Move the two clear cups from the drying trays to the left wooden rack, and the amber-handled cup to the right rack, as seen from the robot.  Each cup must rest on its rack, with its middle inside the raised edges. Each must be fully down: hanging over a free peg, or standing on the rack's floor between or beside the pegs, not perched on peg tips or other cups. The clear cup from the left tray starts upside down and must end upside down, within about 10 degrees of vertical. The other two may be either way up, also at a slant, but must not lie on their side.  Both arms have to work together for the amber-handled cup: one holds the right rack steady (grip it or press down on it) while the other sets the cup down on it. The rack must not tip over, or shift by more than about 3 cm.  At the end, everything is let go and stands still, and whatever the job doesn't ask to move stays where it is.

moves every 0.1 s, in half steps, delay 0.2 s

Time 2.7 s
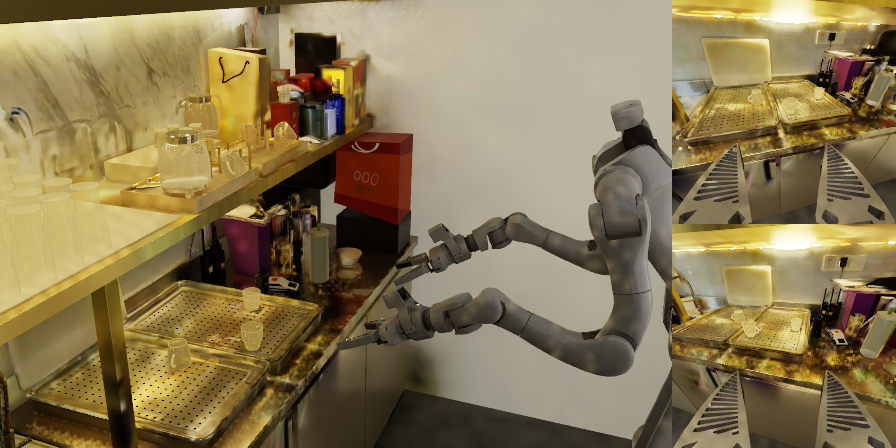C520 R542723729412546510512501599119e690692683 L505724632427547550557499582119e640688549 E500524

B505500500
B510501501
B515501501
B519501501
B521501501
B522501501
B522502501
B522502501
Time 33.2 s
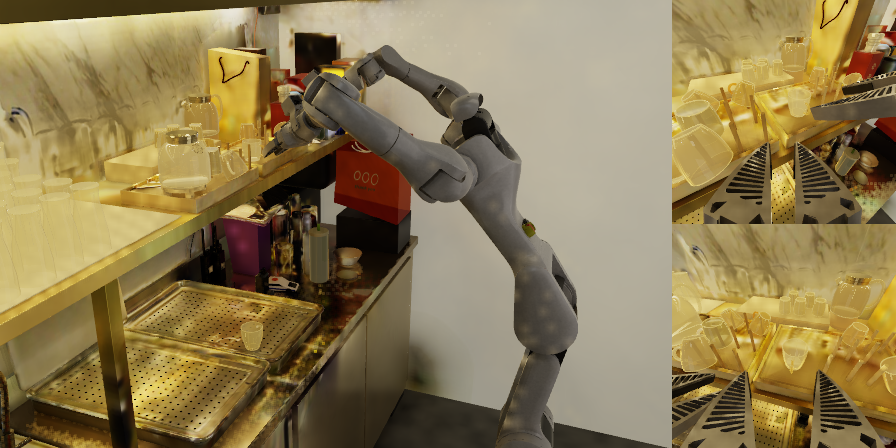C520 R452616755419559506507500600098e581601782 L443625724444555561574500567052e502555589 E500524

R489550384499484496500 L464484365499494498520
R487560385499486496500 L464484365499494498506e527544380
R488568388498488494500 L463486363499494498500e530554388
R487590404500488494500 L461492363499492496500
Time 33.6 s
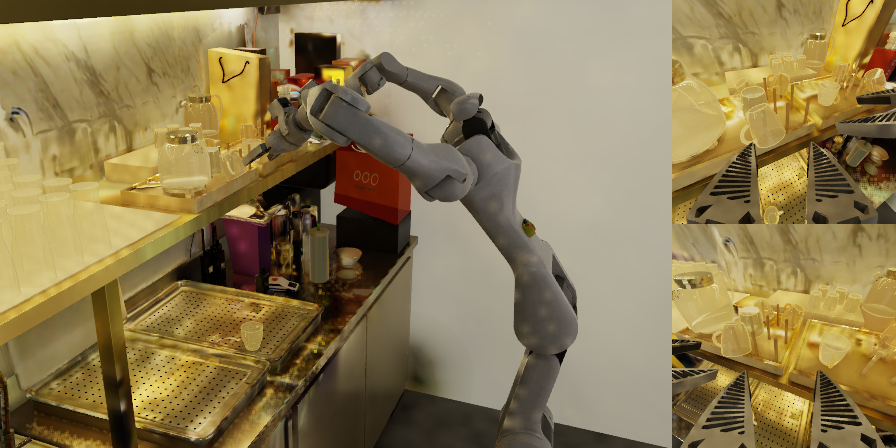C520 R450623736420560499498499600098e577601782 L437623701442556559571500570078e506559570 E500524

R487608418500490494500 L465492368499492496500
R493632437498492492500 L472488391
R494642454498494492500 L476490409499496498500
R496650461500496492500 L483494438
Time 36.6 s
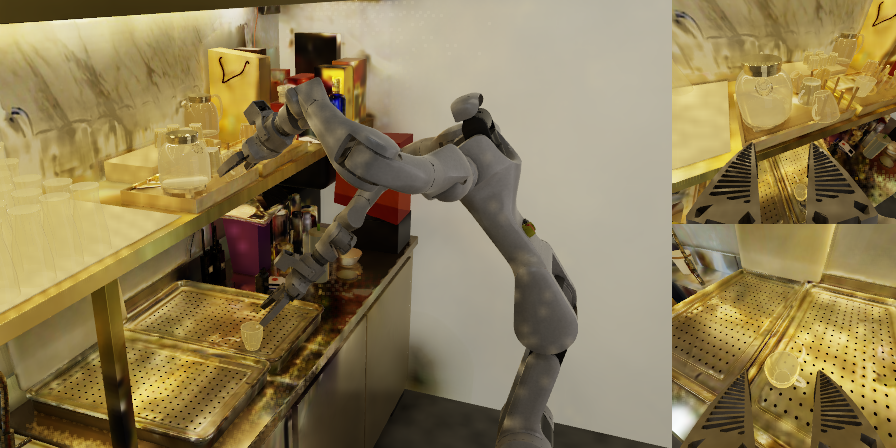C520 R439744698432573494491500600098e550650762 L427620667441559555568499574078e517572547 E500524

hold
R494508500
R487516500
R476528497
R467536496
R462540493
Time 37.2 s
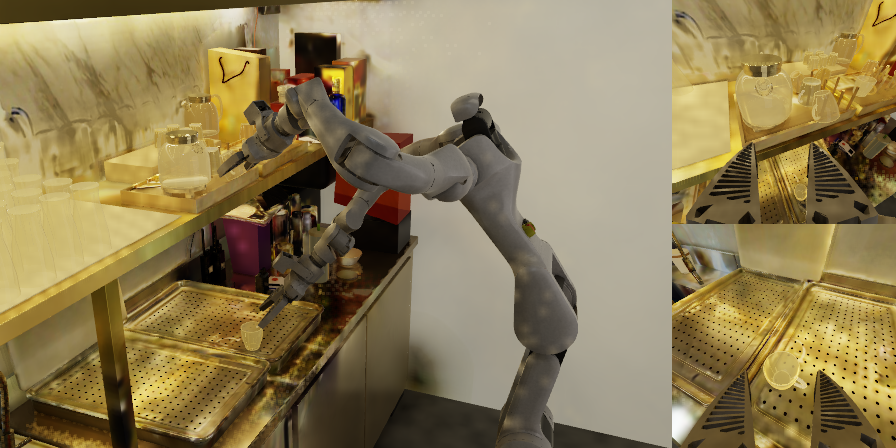C520 R437748698432573494492500600098e548651760 L427620667441559555568499574078e517572547 E500524

R460538492
R468528491
R477520493500502500500
R488508495500502500495
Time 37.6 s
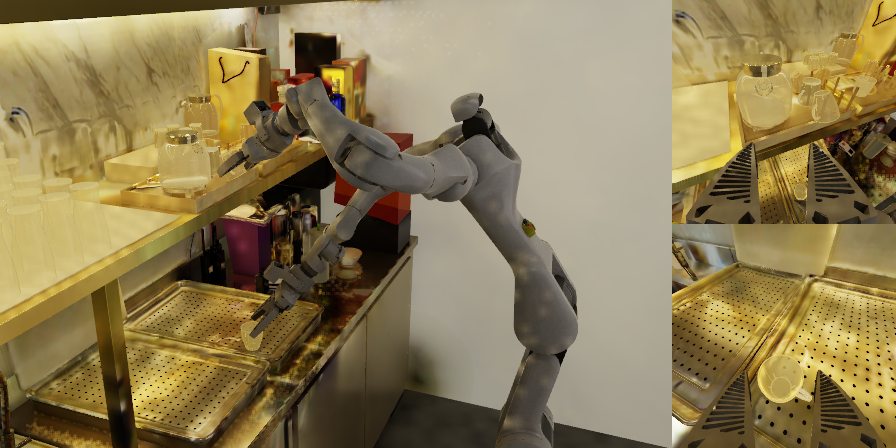C520 R429756698432573495492499600099e545655755 L427620667441559555568499574078e517572547 E500524

R494502495500500500495
R497498499498500501492
R499498498498500501492
R500498500500500500492
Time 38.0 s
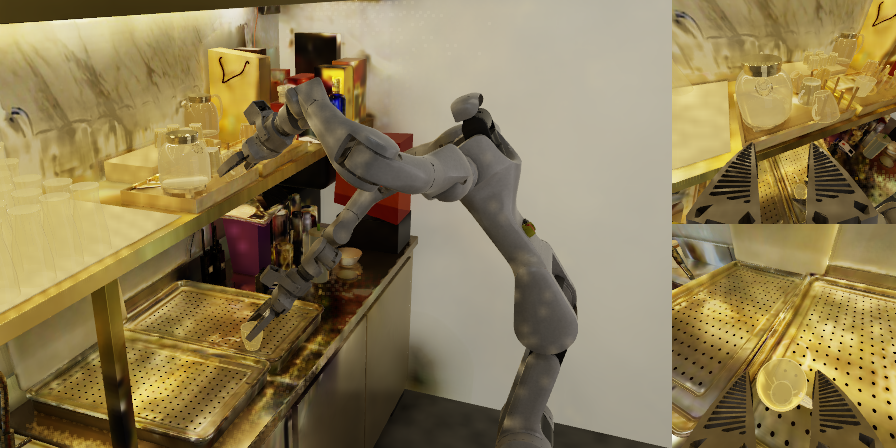C520 R428756697432573495492500600092e544656753 L427620667441559555568499574078e517572547 E500524

R499498498500500500492
R498498501500500500492
R500500500500500500492
R500500500500500500492
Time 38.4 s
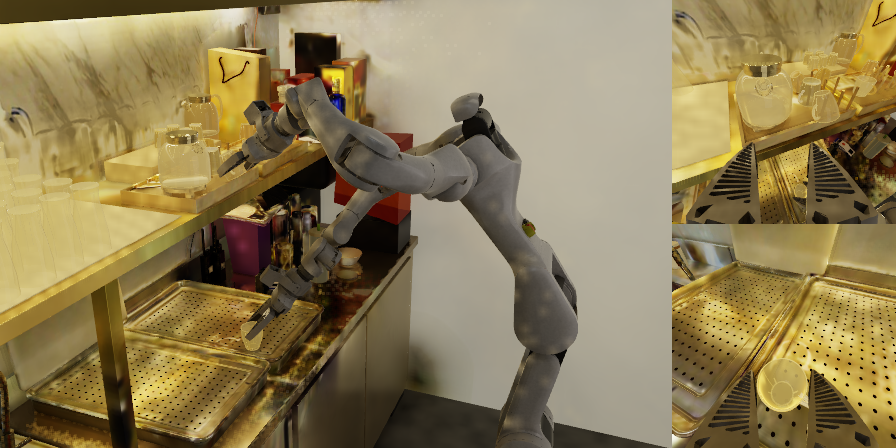C520 R428756697432573495492500600078e544656753 L427620667441559555568499574078e517572547 E500524

R500500500500500500492
R500500500500500500492
R500500500500500500495
R500500500500500500495
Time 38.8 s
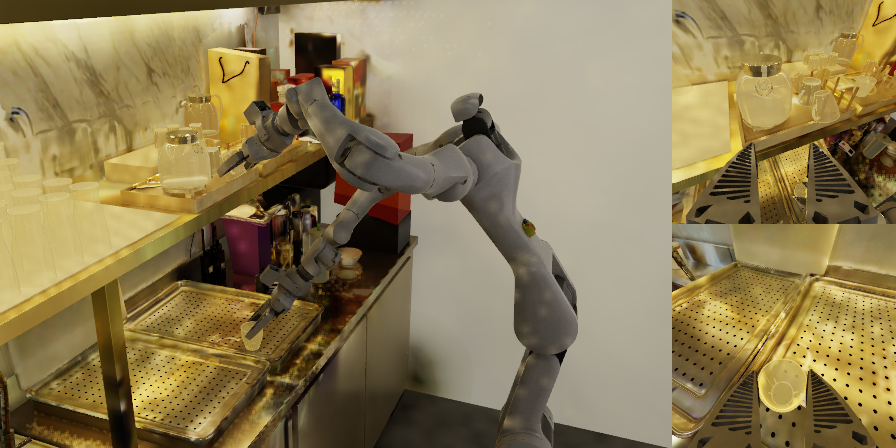C520 R428756697432573495492500600073e544656753 L427620667441559555568499574078e517572547 E500524

R500500500500500500506
hold
hold
hold
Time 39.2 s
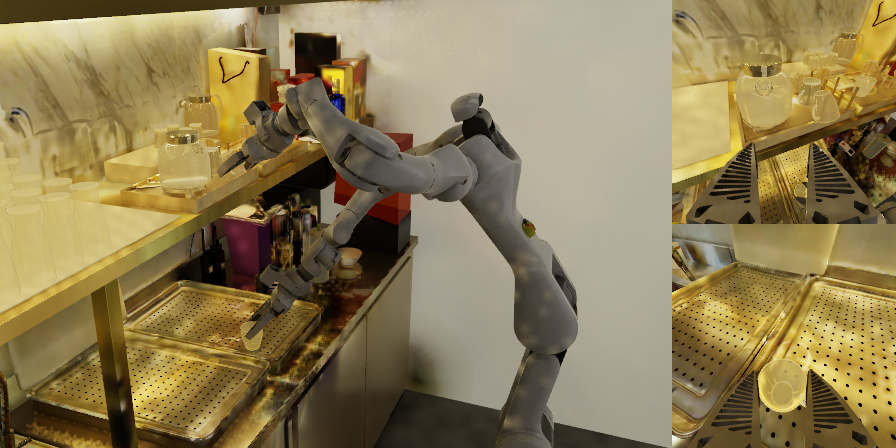C520 R428756697432573495492500600073e544656753 L427620667441559555568499574078e517572547 E500524

R502490499
R504480499
R504454501
R503430501
R506402506
R511384509501498504500
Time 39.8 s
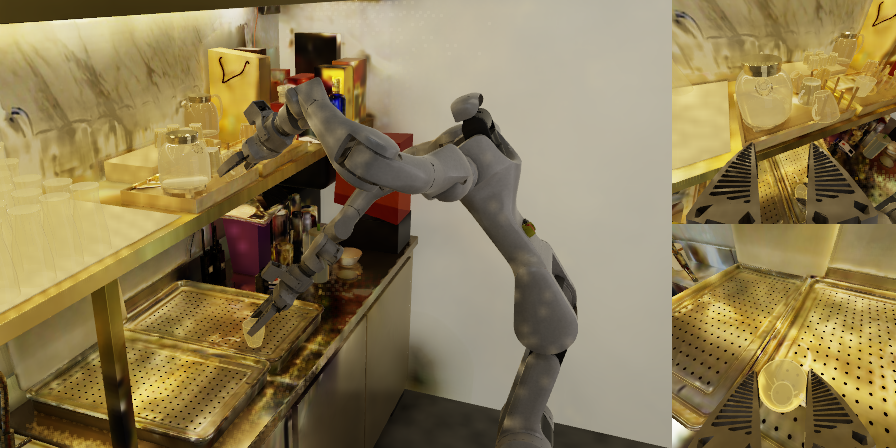C520 R431747696433574495492500600073e545651758 L427620667441559555568499574078e517572547 E500524

R516370518500498506500e529456552
R522366524500498506500e540456553
R533376532500498506500
R529372533500496508500
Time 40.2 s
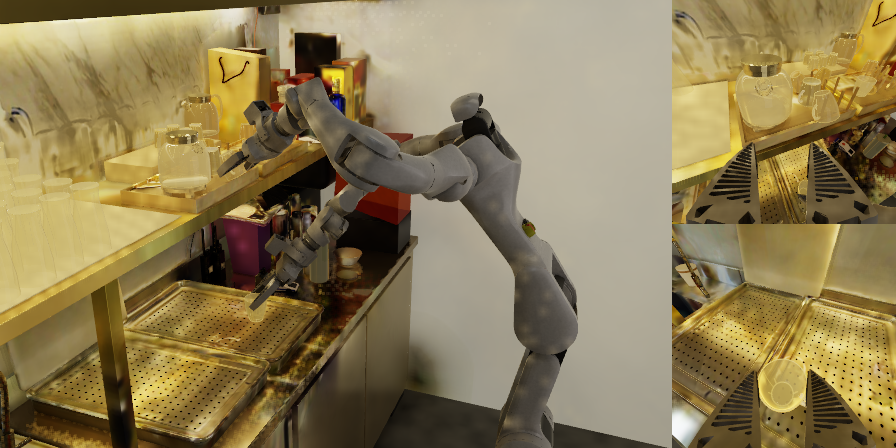C520 R434725698431572493491500600073e548643765 L427620667441559555568499574079e517572547 E500524

R523366535500498508500
R519364534500500508500
R516364533500502508500
R515364533500502508500
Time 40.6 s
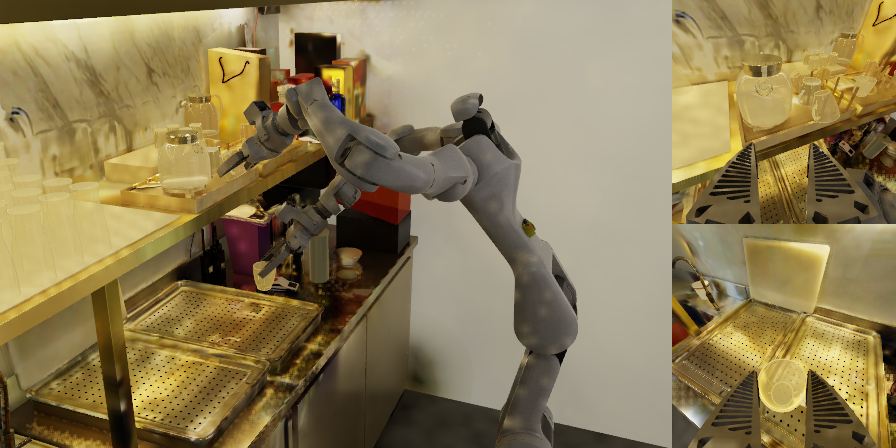C520 R440700702428569491488501599073e556633774 L427620667441559555567499574079e517572547 E500524

R510362532500502508500
R508360531500504508500
R506360532501506510500e516450512
R503360530501506510500e513450508
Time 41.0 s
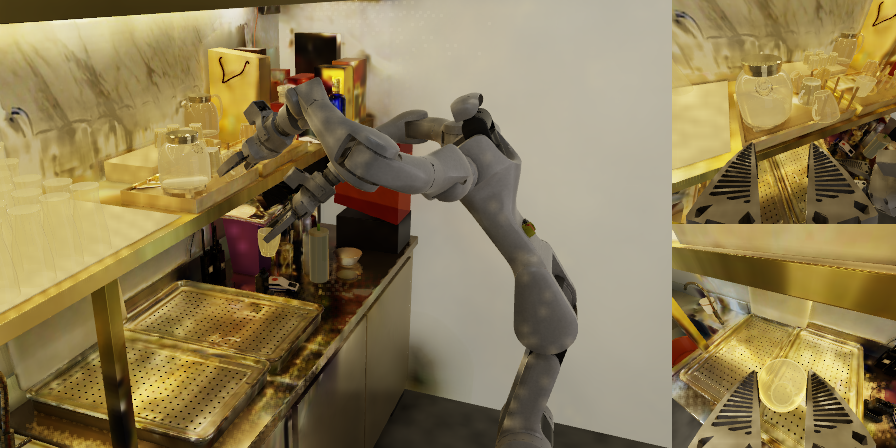C520 R444671708424565492491501600073e562621778 L427620667441559555567499574079e517572547 E500524

R505368530502506508500
R503362530502506508500
R501360531500506508500
R501358531501506510500
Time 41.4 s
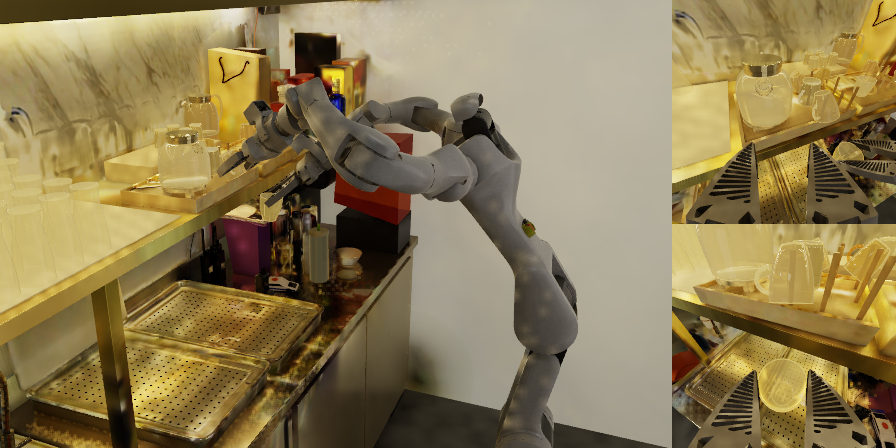C520 R446648712422562495494500600073e563612780 L427620667441559555567499574079e517572547 E500524

R503364529501506510500
R502368527500506508500
R501386523500504508500
R502398518500504508500
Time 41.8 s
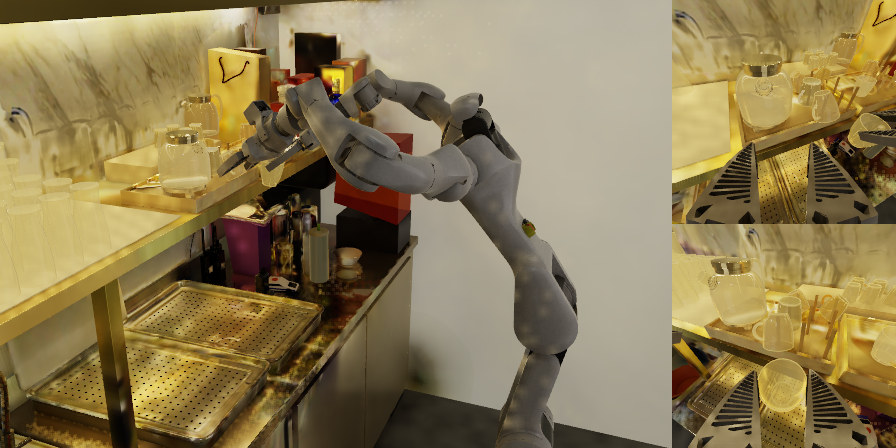C520 R447624718419559498498501600073e565601779 L427620667441559555567499574079e517572547 E500524

R502434512e515452495
R500450508
R501466502
R500488500
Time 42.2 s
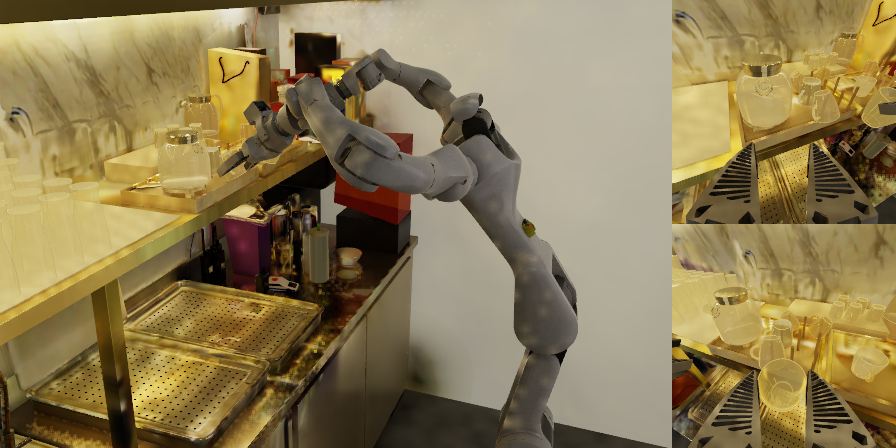C520 R447610720418557499499501600073e566593779 L427620667441559555567499574079e517572547 E500524

hold
hold
hold
hold
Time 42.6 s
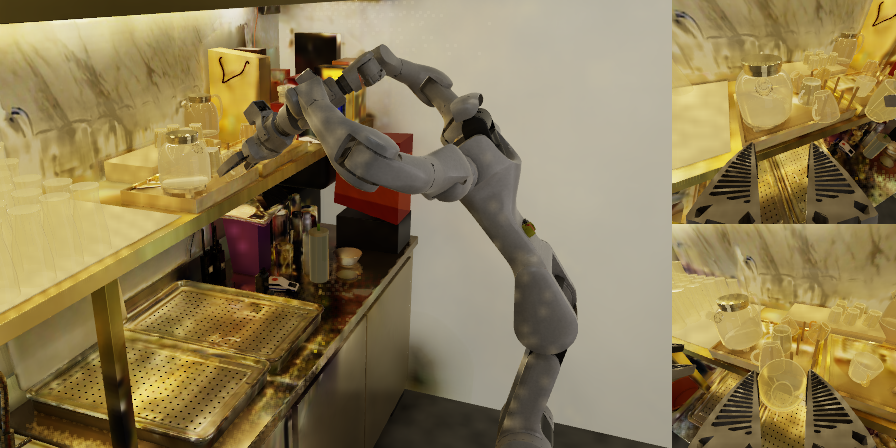C520 R447609720417556499499500600073e567591778 L427620667441559555567499574079e517572547 E500524

hold
R499492504501504502500
R497484509501506502500
R487464519501514502500
R480446529501522504500e518418478
R457426530502524508500
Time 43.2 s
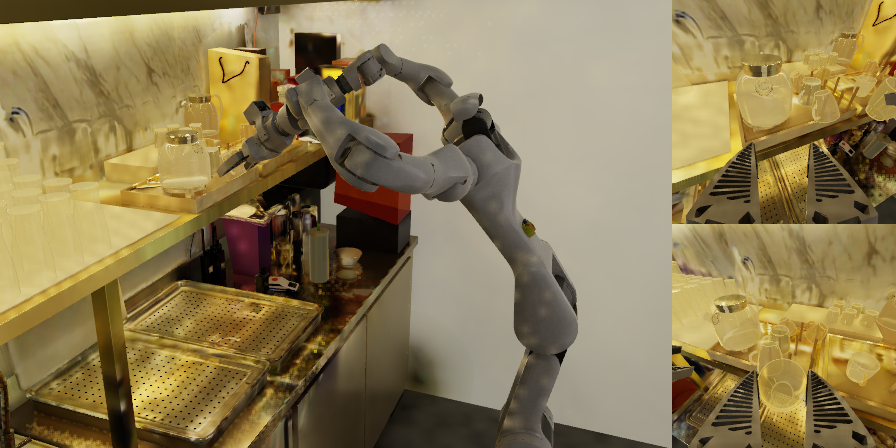C520 R446610723419558503504500600073e566586777 L427620667441559555567499574079e517572547 E500524

R436436530502522508500
R422468531501520502500
R417488530499520498500
R417504528498520494500e443458446
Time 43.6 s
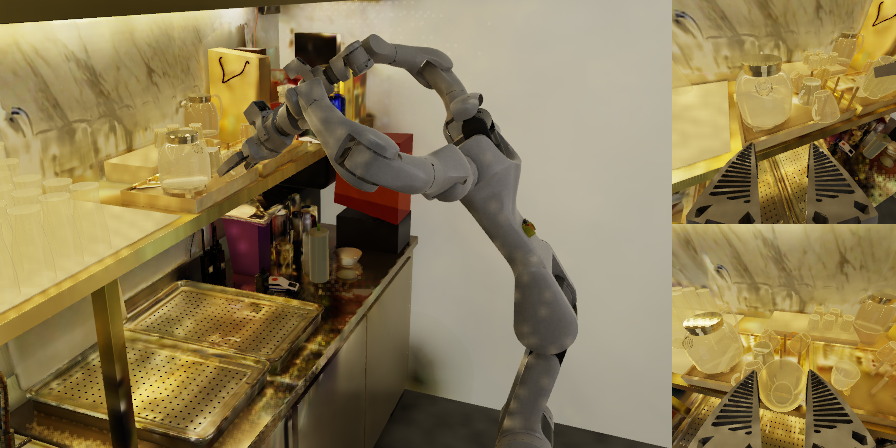C520 R435599730419556516520500598073e563574770 L427620667441559555568499574079e517572547 E500524

R420508525498518494500e442462443
R441508512498512494500
R460526506497510490500
R478550505497506484500
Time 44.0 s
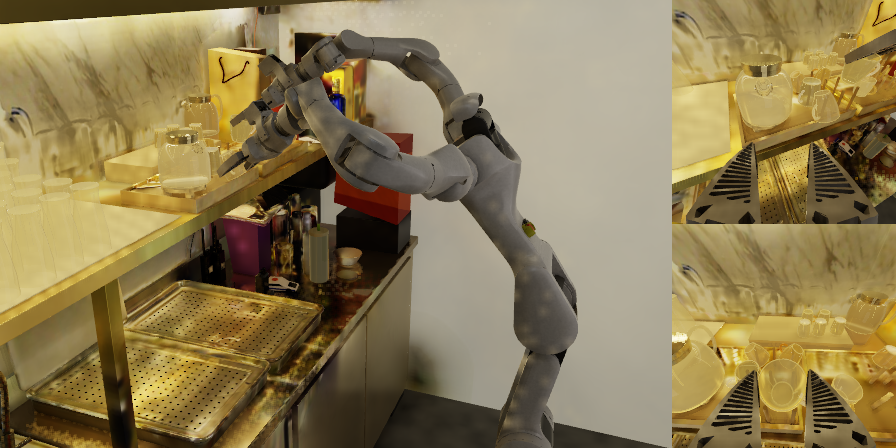C520 R419601735424560525532501595073e552567761 L427620667441559555568499574079e517572547 E500524

R489556504497504482500e478484469
R495558504495502483500e482482470
R493536498496502487500
R496538499496502489500
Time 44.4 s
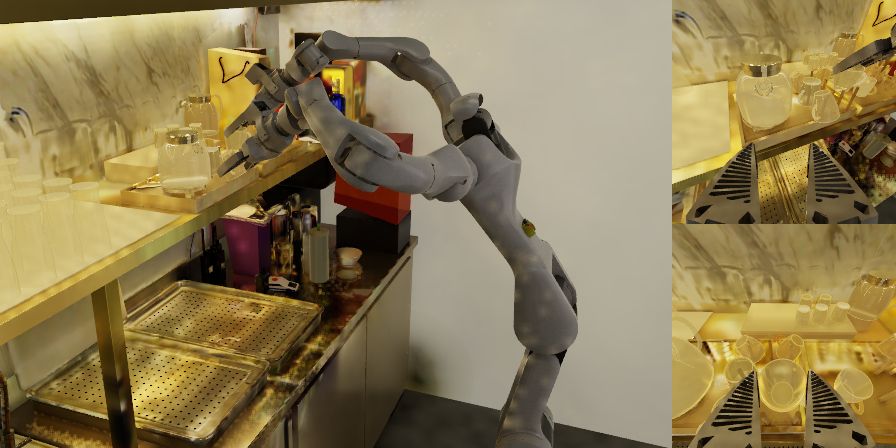C520 R417611736432569525535500594073e546566756 L427620667441559555568499574079e517572547 E500524

R496548501500502492500
R501548502
R500544500e505498503
R499536503e506494500
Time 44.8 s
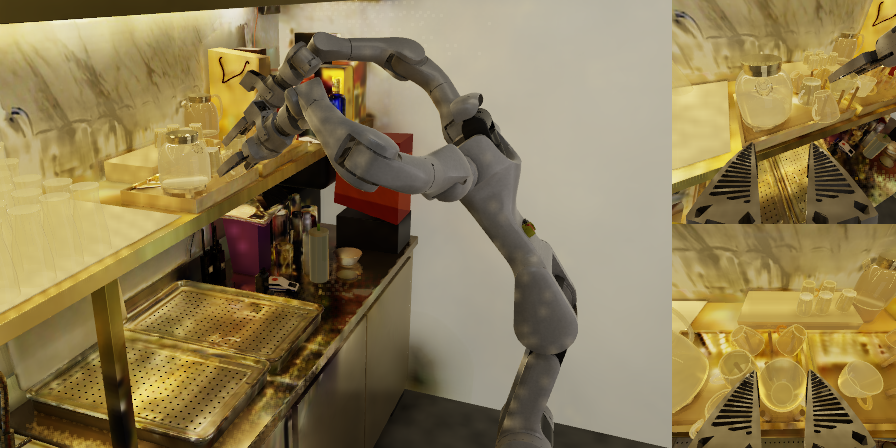C520 R417620736436573525536499593073e544566754 L427620667441559555568499574079e517572547 E500524

R497518497
R499514496
R498514501
R499510504
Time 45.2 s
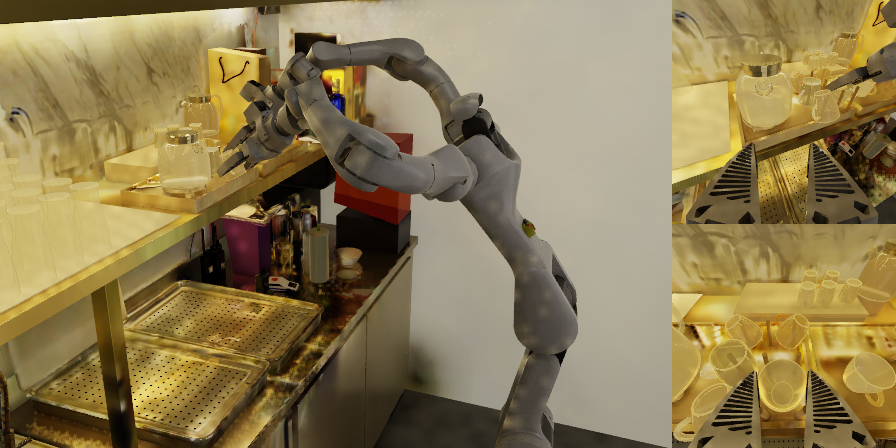C520 R417624736436573525536500593073e545566754 L427620667441559555568499574079e517572547 E500524

R499506504
R499504503
R497504503
R497504503
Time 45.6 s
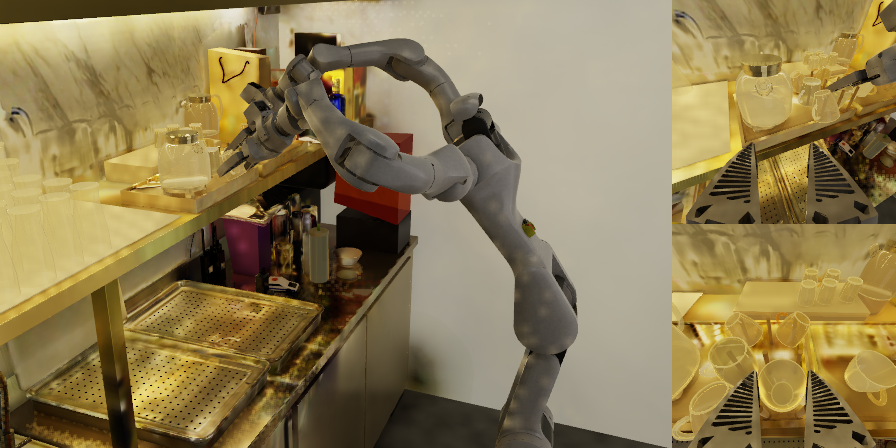C520 R417625736436573525536500593073e545566754 L427620667441559555568499574079e517572547 E500524

R499504503
hold
hold
hold
hold
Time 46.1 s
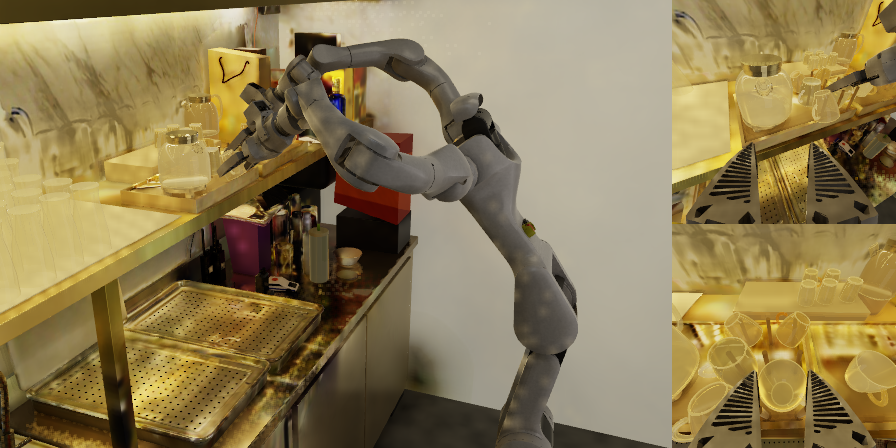C520 R417625736436573525536500593073e545566754 L427620667441559555568499574079e517572547 E500524

hold
R500500500500500500514
R500500500500500500511
R500500500500500500506
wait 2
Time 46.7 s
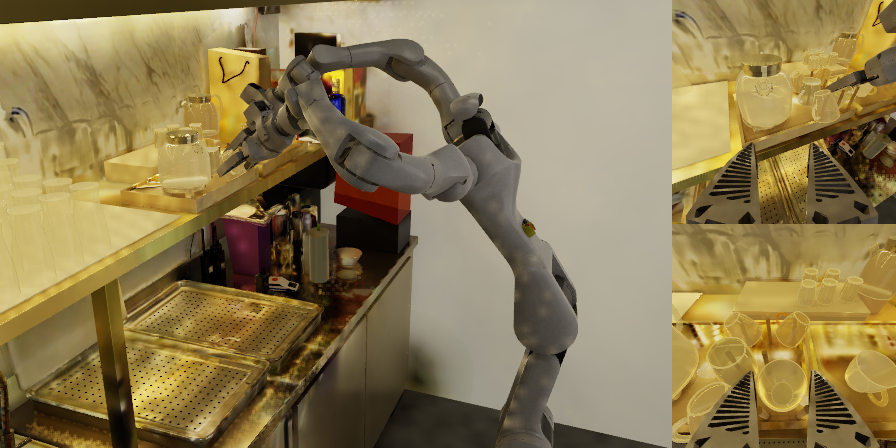C520 R417625736436573525536500593082e545566755 L427620667441559555568499574079e517572547 E500524

hold
R504490499
R508482498501500502500
R515464493500498506500
R518450490500498508500
R526446490503496510500
R536450487503492510500e555470514
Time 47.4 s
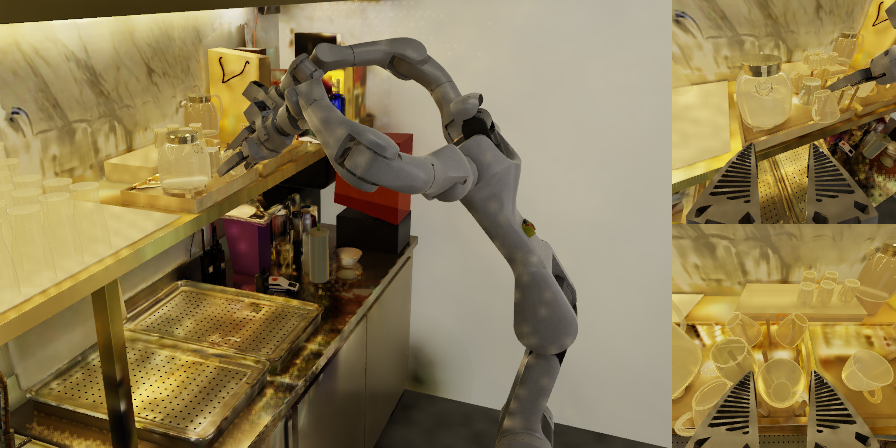C520 R419621736434571525536500593082e549564756 L427620667441559555568499574079e517572547 E500524

R556460485502484512500e582476533
R572464484502478514500
R586466481502474512500
R590468480500472513500
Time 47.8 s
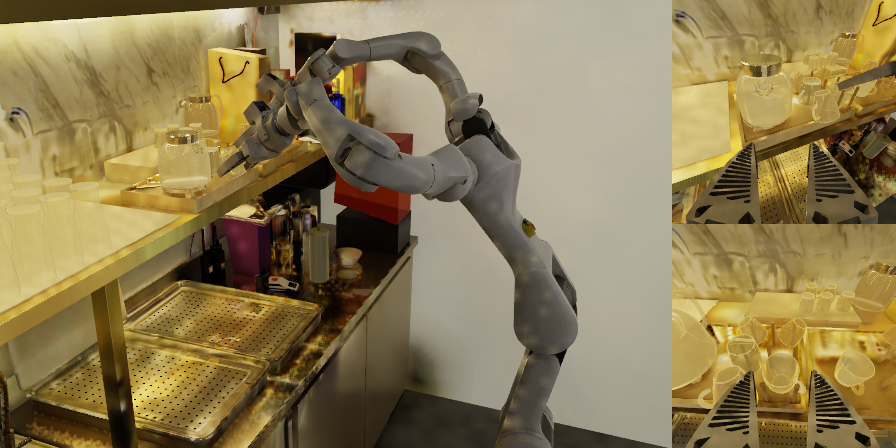C520 R429615733427566520526500597082e561563762 L427620667441559555568499574079e517572547 E500524

R580474481499474511500
R569478485499478509500
R545482490500486506500
R529486493499492504500
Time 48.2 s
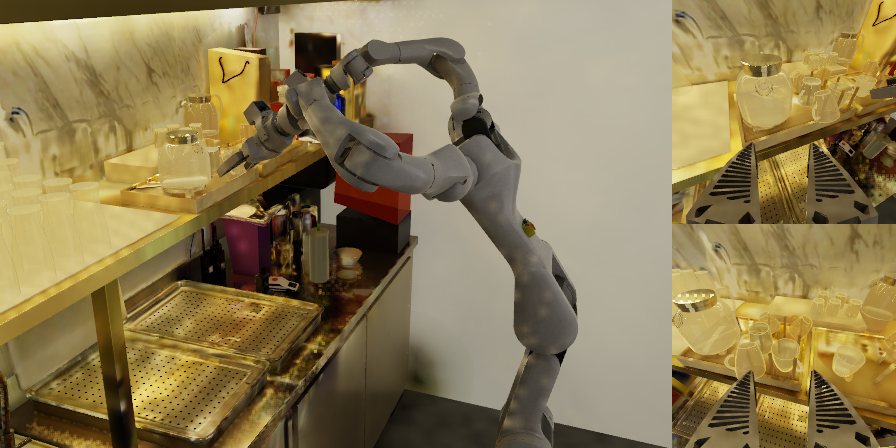C520 R445612730421561507509500600082e578568771 L427620667441559555568499574079e517572547 E500524

R515492495
R508496498
R503498497
hold
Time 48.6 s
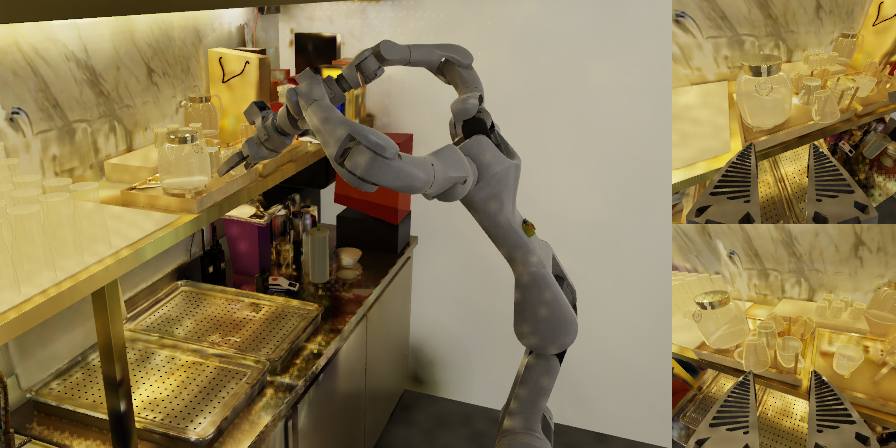C520 R448610729419559504506501600082e583572774 L427620667441559555568499574079e517572547 E500524

hold
hold
hold
hold
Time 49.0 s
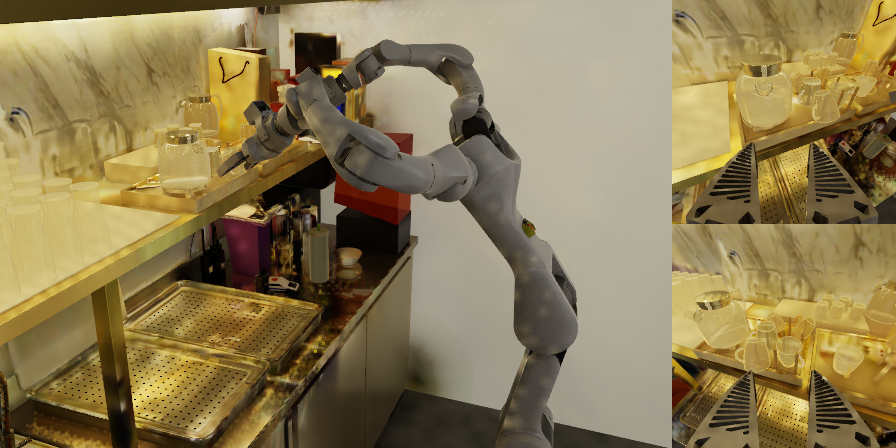C520 R448610729419559504505501600082e583572774 L427620667441559555568499574079e517572547 E500524

hold
hold
hold
hold
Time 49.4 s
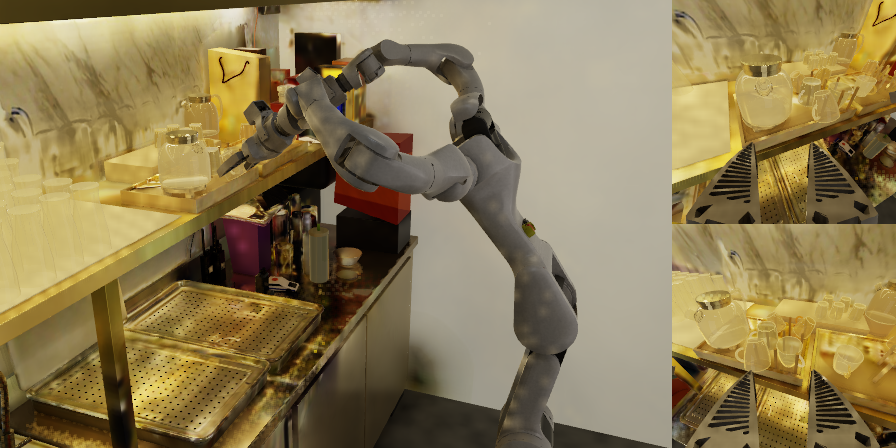C520 R448610729419559504505501600082e583572774 L427620667441559555568499574079e517572547 E500524

hold
hold
hold
hold
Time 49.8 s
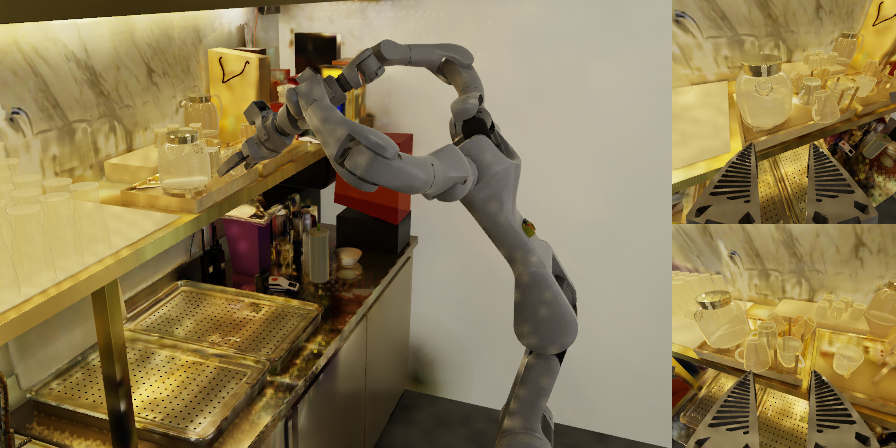C520 R448610729419559504505501600082e583572774 L427620667441559555568499574079e517572547 E500524

done
